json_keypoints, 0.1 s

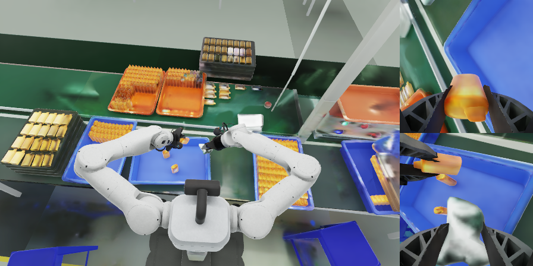R 417 -13 210, 12 62 -77, 49 -72 -50, 41. L 468 115 189, 43 -44 -79, -63 48 -61, 40. Camera -189 10 1273, 55 1 -83, 5 -100 2
{"right": {"points": [402.0, -87.2, 302.9, 402.0, 9.2, 225.1, 431.7, -34.5, 194.8]}, "left": {"points": [416.4, 167.1, 284.3, 448.9, 129.4, 171.0, 486.9, 100.4, 207.5]}}

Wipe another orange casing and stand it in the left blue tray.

{"right": {"points": [409.6, -32.2, 295.8, 418.8, 49.2, 207.6, 428.6, 34.9, 197.7]}, "left": {"points": [417.4, 209.3, 264.0, 472.6, 139.0, 183.3, 480.9, 130.1, 199.2]}}
